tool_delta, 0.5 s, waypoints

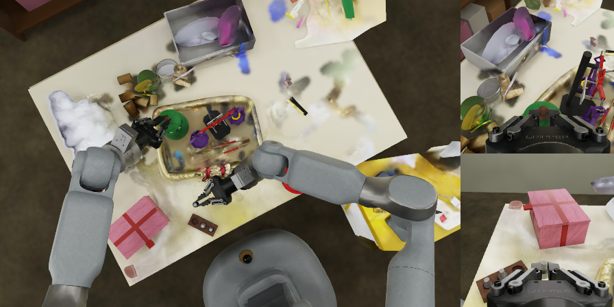R -103 1181 -82, -73 54 -43, -51 0 86, 9. L -176 1065 163, 40 76 51, 79 -1 -61, 13. Camera 1263, 0 100 6, 100 0 0

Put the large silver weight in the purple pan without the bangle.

R503558444443500535491 L500500500500500500487
